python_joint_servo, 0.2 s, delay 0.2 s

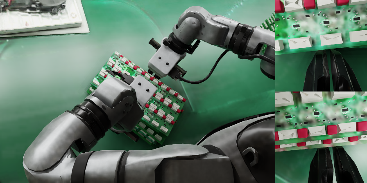R joints -68 -29 70 36 4 -7 69, 273 -42 16, -23 31 -92, 81 58 -1, 6. L joints -38 53 -47 -31 -80 73 30, 188 72 16, 21 -31 -93, -82 -58 1, 6. Camera -30 373 724, 33 -44 -84, -33 -88 33
right.servo_j([-1.186, -0.507, 1.229, 0.630, 0.066, -0.117, 1.200])
right.gripper.move(0.006)
left.servo_j([-0.659, 0.927, -0.812, -0.541, -1.389, 1.279, 0.518])
left.gripper.move(0.006)

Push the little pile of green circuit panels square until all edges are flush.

right.servo_j([-1.176, -0.522, 1.229, 0.534, 0.071, -0.034, 1.187])
left.servo_j([-0.719, 0.918, -0.864, -0.507, -1.444, 1.251, 0.552])
